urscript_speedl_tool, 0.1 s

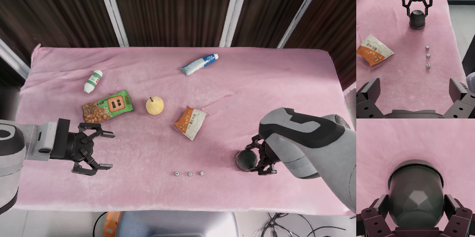R 249 796 170, -41 91 -3, 5 -1 -100, 67. L -207 641 161, 82 57 3, 4 0 -100, 84. Camera 851, -1 93 38, 100 1 0

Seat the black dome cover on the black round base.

speedl(in_tool([0.000, 0.000, 0.000, 0.00, 0.00, 0.00]), a=5) # right
rq_move(90) # right
speedl(in_tool([0.000, 0.000, 0.000, 0.00, 0.00, 0.00]), a=5) # left
rq_move(1) # left
